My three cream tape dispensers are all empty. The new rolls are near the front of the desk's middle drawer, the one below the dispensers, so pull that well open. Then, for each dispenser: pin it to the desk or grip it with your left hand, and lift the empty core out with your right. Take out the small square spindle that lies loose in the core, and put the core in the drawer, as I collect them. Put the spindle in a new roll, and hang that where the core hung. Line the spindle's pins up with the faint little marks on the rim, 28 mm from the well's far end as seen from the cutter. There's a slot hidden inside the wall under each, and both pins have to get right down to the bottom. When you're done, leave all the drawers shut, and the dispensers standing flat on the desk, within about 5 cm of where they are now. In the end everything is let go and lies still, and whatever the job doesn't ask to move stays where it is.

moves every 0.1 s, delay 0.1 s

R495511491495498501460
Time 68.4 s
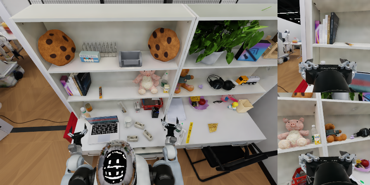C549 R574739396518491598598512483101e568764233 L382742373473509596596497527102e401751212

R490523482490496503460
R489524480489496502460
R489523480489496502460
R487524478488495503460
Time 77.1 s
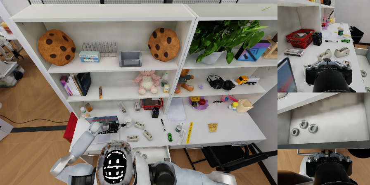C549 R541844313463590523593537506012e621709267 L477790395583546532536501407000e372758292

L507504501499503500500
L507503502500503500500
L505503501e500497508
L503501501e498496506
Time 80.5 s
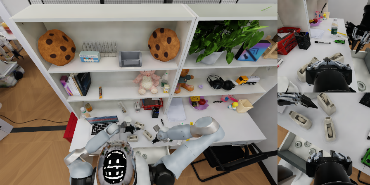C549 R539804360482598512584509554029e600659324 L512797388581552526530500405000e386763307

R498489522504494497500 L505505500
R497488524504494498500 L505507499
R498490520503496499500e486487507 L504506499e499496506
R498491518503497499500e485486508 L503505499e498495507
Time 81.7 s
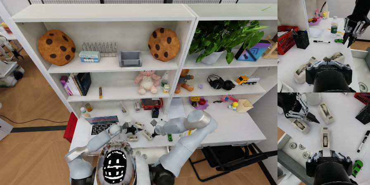C549 R538799371487598515576500565029e589650330 L515801388581552526530500405000e386762311

R498497507
R497496506
R497496506
R498497505
R498498503
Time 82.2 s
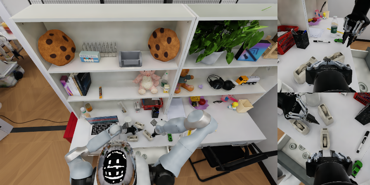C549 R538799372487598515576500565029e589650330 L515801388581552526530500405000e386762311

R499499502
hold
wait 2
R495507505 L510506502
R491513509500499500500 L519511504
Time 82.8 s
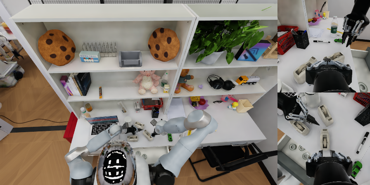C549 R537798373487598516576500565029e589650330 L516802388581552526530500405000e386762311

R492513507 L519511503
R493512506 L510509503
R493512506 L504508503e503498507
R494512505 L504507502e502497507
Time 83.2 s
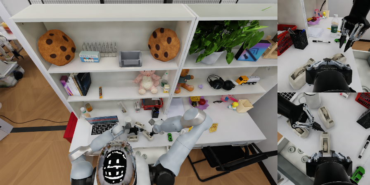C549 R534803376486598516576500566029e586654336 L522805389581552526530500405000e391764313

R496510504 L503507501
R498506502 L502505500
R499505501 L502504500
R499507500 L501505500
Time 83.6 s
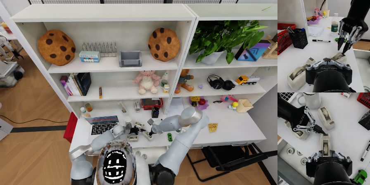C549 R532806378486598516575500566029e584656339 L522807390581552526530500405000e391763314

R499509500 L500507500
R499508500 L501506499e499497504
R500506500 L501505498e498496505
R500505499 L499504499
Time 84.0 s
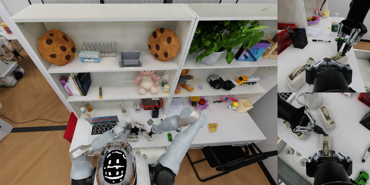C549 R532808378486598516575500566029e583658341 L523808390582552526530500405000e391763315

R500503499499500499471 L498504500
R500502499499500499471 L498504500
R501501499500500500481 L498504500
R501502498500500500490 L498504500
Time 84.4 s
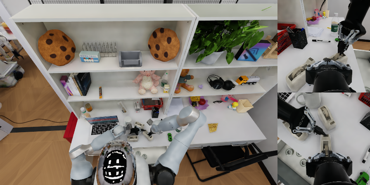C549 R532809379487598516575499566011e583658342 L523808390582552526530500405000e391762316

R501502497499500500490 L498503500
R501502497499500500490 L498503500
R501501498 L498503500
R501501498 L498503500
R501501498 L499503500
R501501498 L499503500
R501501498 L498503500
L498503500
L499503500
L499503500
L498503500
L498503500
L499503500
L499503500
L498503500
R500498499 L498503500
R500495499 L499503500
R500491499 L499503500
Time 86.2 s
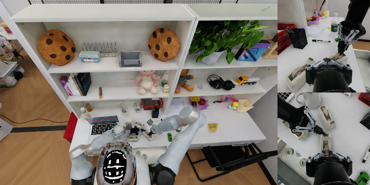C549 R532809378487598516575500566011e583658341 L523808390582552526530500405000e391762316

R499488502 L498503500
R499483503 L498503500
R499479503 L498503500e498495505
R496470504502505501490 L499503500e497495505
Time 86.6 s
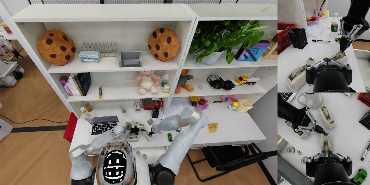C549 R533805377487598515576500566011e584655338 L523808390582551526530500405000e391762316

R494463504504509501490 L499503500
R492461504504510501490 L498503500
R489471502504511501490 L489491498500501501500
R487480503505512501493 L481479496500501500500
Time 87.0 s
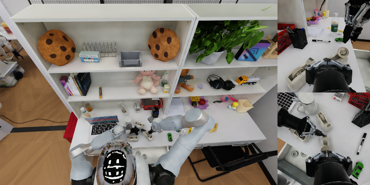C549 R532793376489598518584499554003e586648332 L522808390582552525530500404000e389760317

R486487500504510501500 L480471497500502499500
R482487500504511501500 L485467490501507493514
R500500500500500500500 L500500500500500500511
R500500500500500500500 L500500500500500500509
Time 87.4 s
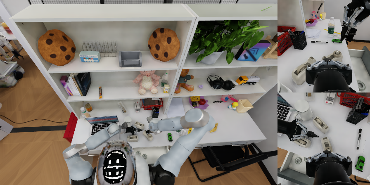C549 R528789375491597523591498542000e585646330 L514803388582552523527499404006e382756315

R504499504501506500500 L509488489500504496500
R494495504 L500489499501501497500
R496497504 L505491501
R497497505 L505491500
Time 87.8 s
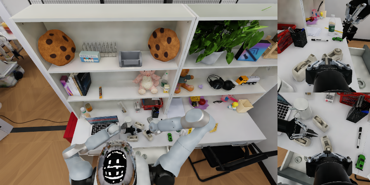C549 R529790374492597522592499539000e585646330 L514804387583552521526498403011e382756315

R497497505 L505491500
R497497505 L505492500
R498497504 L504494499
R500498502 L502496499
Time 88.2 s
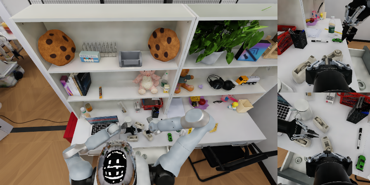C549 R528789375492597523592499540000e585646330 L514802387583551521526498403011e382756315

R500499502 L501498500
hold
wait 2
R501501501498492497524
R501504501495485495524
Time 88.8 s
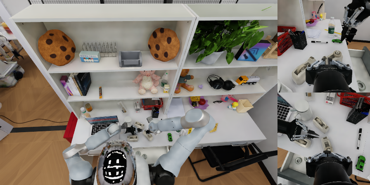C549 R528789375492597522591498542002e585646331 L515802387584550521525499403011e382756315

R502505503494483494520
R503505503494484494506
R503505502494484494500e470491515
R503506502494483494500e463488516
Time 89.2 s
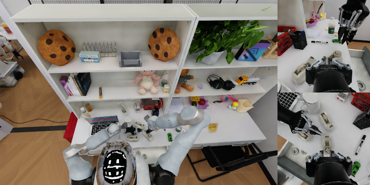C549 R528791376495599513578495562023e578645335 L515802387584550521525499403011e382756315

R507506502494483492500
R506506502494484492500
R503506501494484493500e463494514
R502505502494483494500e458493513
